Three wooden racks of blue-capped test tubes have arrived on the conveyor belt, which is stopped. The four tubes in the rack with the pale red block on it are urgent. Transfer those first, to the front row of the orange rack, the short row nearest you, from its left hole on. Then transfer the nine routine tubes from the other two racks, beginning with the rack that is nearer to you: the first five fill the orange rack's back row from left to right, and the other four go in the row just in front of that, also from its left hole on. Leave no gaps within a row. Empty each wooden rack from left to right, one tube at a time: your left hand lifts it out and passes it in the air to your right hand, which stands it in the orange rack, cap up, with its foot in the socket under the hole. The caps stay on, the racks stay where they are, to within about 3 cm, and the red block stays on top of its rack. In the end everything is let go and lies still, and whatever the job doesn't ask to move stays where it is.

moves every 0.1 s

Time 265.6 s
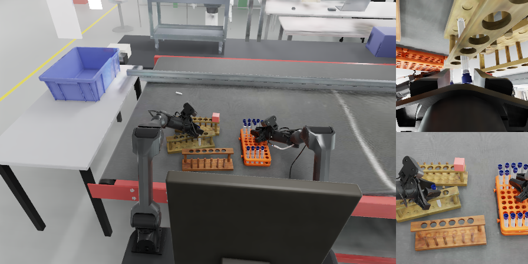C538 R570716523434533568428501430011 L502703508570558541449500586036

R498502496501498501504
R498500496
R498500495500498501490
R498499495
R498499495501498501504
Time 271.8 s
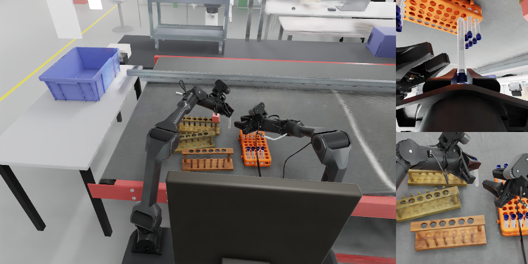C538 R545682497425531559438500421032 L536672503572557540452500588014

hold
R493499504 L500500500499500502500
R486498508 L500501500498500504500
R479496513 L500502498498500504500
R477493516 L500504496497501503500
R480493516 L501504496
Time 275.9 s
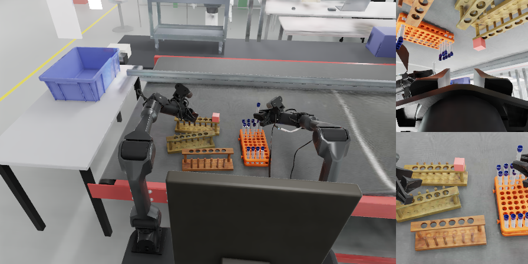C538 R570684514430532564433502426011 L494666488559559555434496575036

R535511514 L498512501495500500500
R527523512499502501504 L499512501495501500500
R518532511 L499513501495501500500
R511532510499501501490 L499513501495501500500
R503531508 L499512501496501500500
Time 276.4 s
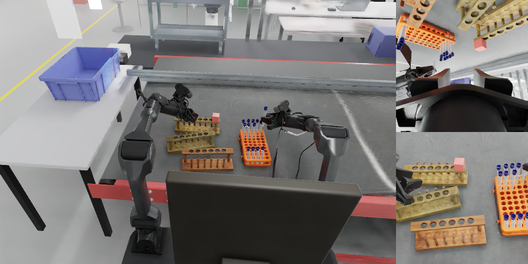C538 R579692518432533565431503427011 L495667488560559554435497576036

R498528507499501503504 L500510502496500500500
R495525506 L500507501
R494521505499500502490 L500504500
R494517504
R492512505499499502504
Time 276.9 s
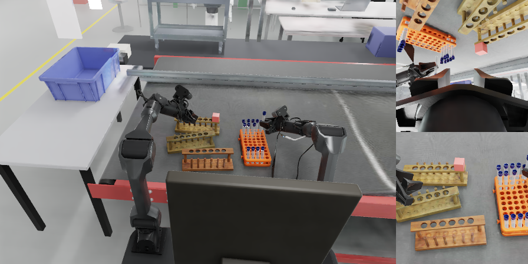C538 R579700519432533566431502428011 L494669488560561552435499576036

R492508506
R491505508499500502490
R491502509
R491500509500500502504
R493500507
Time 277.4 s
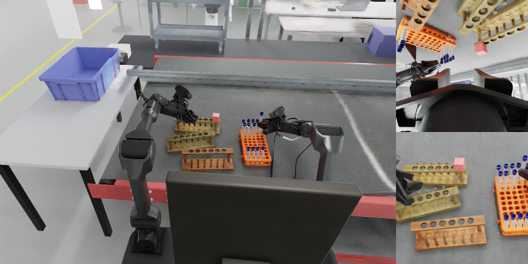C538 R576702521432533565432502427011 L494669488560561552435499576036

R495500505500501502490
R496501504
R497500504500501502504
R497501503
R497501502499500502490
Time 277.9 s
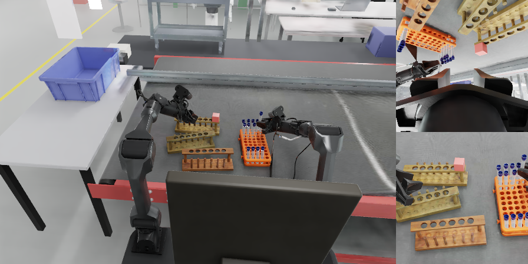C538 R575702522432533566431501428011 L494669488560561552435499576036

R498500502
R498499501500499501504
hold
R499500500500500501490
hold
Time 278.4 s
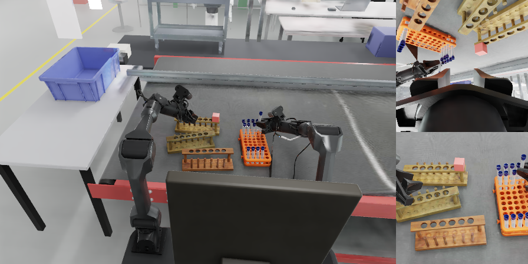C538 R575702523432532566431501428011 L494669488560561552435499576036

R499499499500499500504
hold
R499500499500499500490
R499503498
R499506498500499500504
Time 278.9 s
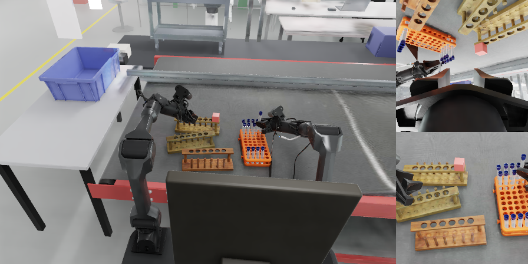C538 R575702523432532566431500428011 L494669488560561552435499576036

R500506498
R500508498500500500490
R500510498
R501509498500500500504
R500510498
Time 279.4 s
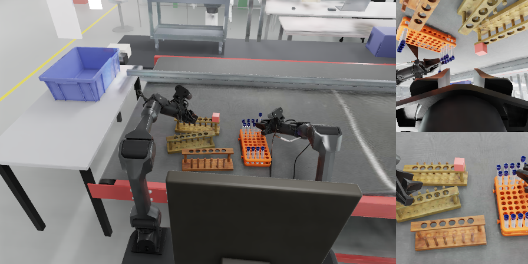C538 R575704523432532566431500428011 L494669488560561552435499576036

R500511497500500500490
R500509497
R500510497500500500504
R499510498
R499509497500499500490
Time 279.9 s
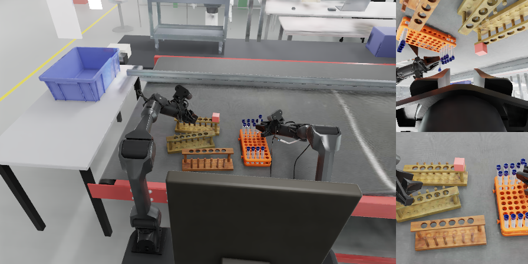C538 R575707523432532566430501428011 L494669488560561552435499576036

R499510497
R498510497500499501504
R499510497
R500511497499500500490
R500511497
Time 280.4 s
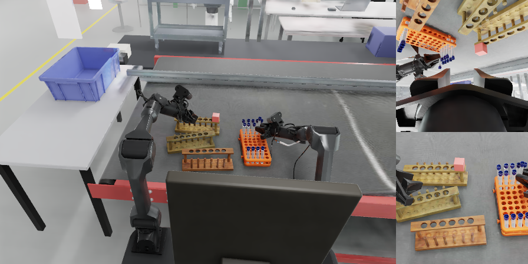C538 R575710523432532566430500428011 L494669488560561552435499576036

R499508497500499500504
R499509497
R499510497500499500490
R499509497
R499509496500499500504
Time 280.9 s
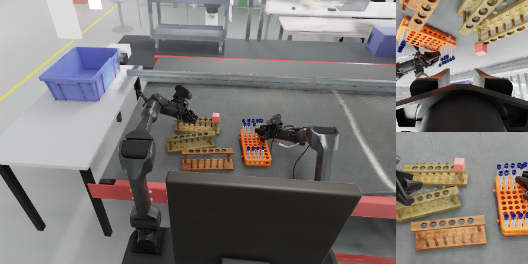C538 R575714523432532566430501428011 L494669488560561552435499576036

R499509496
R499508496500499501490
R498508497
R498509497500499501504
R498507497
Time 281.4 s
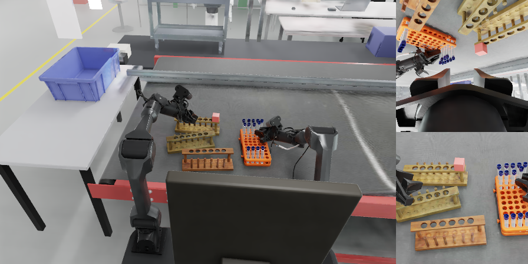C538 R575717523433532566430500429011 L494669488560561552435499576036

R498505497500499500490
R498503496
R498503496500498500504
R498503496
R498502496500499500490
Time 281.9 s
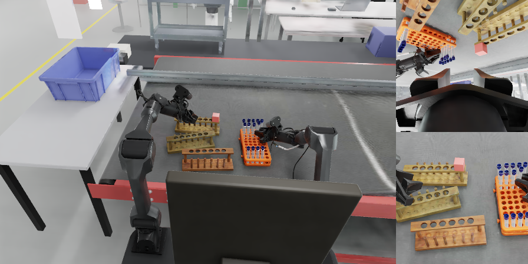C538 R575717523432532566430500429011 L494669488560561552435499576036

R498502497
R499502497500499500504
R499502497
R499502498500499500490
R500502499
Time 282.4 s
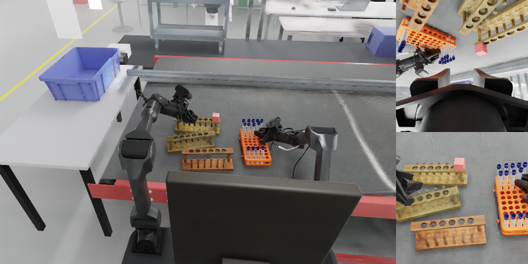C538 R575717523432531566431501428011 L494669488560561552435499576036

R500502499499500500504
hold
R500502499499500500490
R500502499
R500501499499500500504
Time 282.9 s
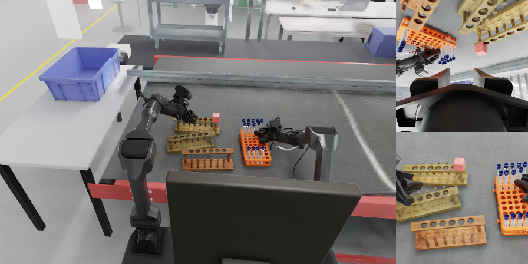C538 R575717523432531566431501428011 L494669488560561552435499576036

R500501499500500500514
R500501500500500500507
R501501500
R502501501
R502501501
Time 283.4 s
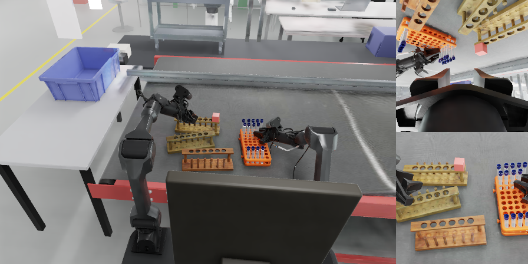C538 R575717522431531566431500428018 L494669488560561552435499576036

R502501501
hold
R508499496
R515498491
R519485486
R521473483
R519455484
R516440487
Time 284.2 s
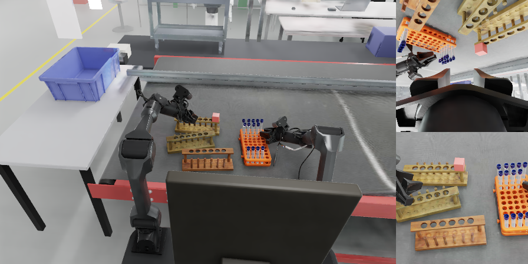C538 R581711516432534565431500428018 L494669488560561552435499576036

R525440490502500501500
R536447492
R539461497
R535471500
R527478502
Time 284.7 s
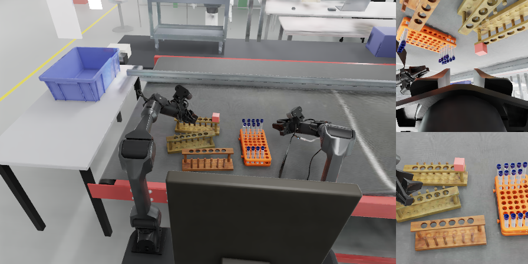C538 R594697514431534564431500427018 L494669488560561552435499576036

R522482503
R519484504503501501500
R513487505502502502500
R511489505502502502514
R511490505502502502514
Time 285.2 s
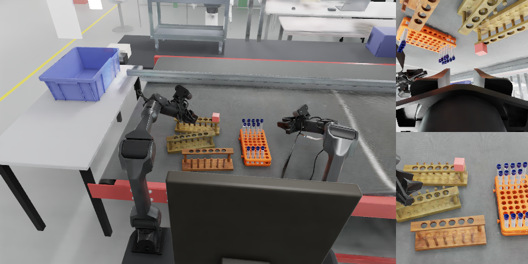C538 R599694513431534564432501426028 L494669488560561552435499576036

R513490506502502502507
R514490506502502502500
R514490506501502502500
R513490506501503502500
R510491506502503502500
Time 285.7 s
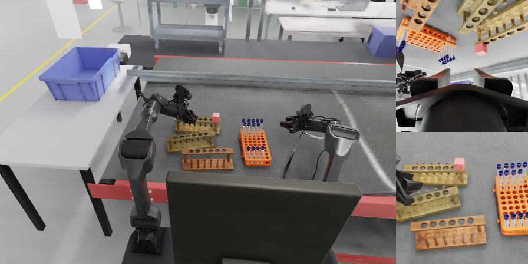C538 R603694513431534564432501426032 L494669488560561552435499576036

R507492506502503502500
R505492506502502502500
R505492506502502502500
R505492506502503502500
R505492506502503503500
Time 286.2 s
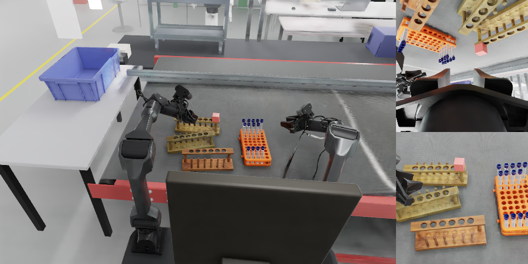C538 R603693513431534564433501426032 L494669488560561552435499576036

R505493506502503502500
R504494505501502502500
R502496503
R501499502
hold
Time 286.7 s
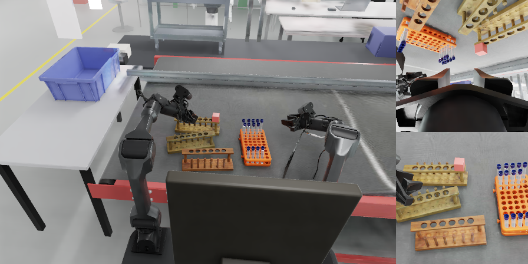C538 R604692515431532565431500428032 L494669488560561552435499576036

hold
hold
hold
hold
hold
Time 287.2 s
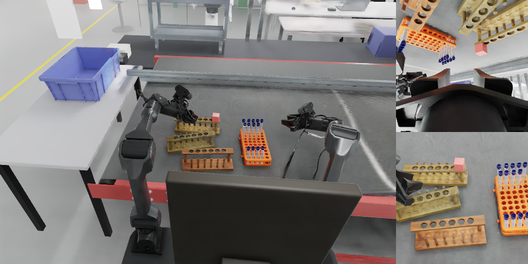C538 R604692515431532565431500428032 L494669488560561552435499576036

hold
hold
hold
hold
hold
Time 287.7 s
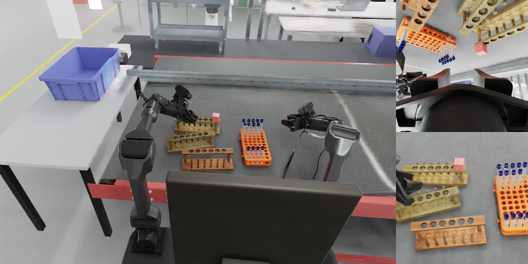C538 R604692515431532565431500428032 L494669488560561552435499576036

hold
hold
hold
hold
hold
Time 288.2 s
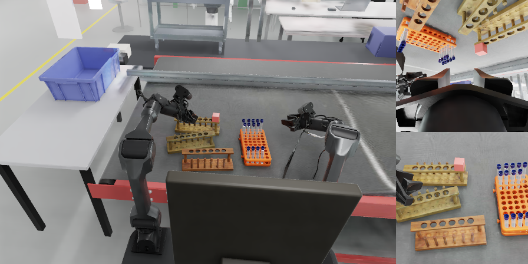C538 R604692515431532565431500428032 L494669488560561552435499576036

done
